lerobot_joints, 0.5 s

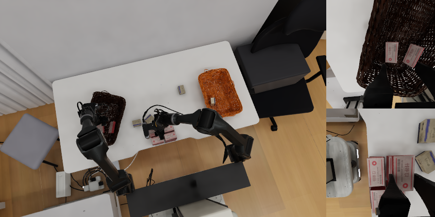R joints 56 132 -80 7 31 -42, 232 74 76, 2 20 -98, 100 -1 1, 38. L joints 13 115 -63 -1 39 18, 341 382 121, 1 3 -100, -14 -99 -3, 62. Camera -56 113 1428, 28 -8 -96, -26 -97 0
{"right_j1.pos": 56.0, "right_j2.pos": 131.6, "right_j3.pos": -79.8, "right_j4.pos": 6.9, "right_j5.pos": 30.9, "right_j6.pos": -42.0, "right_grip.pos": 38, "left_j1.pos": 13.1, "left_j2.pos": 114.5, "left_j3.pos": -63.3, "left_j4.pos": -0.5, "left_j5.pos": 39.1, "left_j6.pos": 18.2, "left_grip.pos": 62}

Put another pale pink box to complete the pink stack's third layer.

{"right_j1.pos": 56.0, "right_j2.pos": 135.0, "right_j3.pos": -78.8, "right_j4.pos": 7.7, "right_j5.pos": 26.5, "right_j6.pos": -41.9, "right_grip.pos": 0, "left_j1.pos": 17.0, "left_j2.pos": 122.4, "left_j3.pos": -52.2, "left_j4.pos": -22.2, "left_j5.pos": 13.4, "left_j6.pos": 41.2, "left_grip.pos": 63}
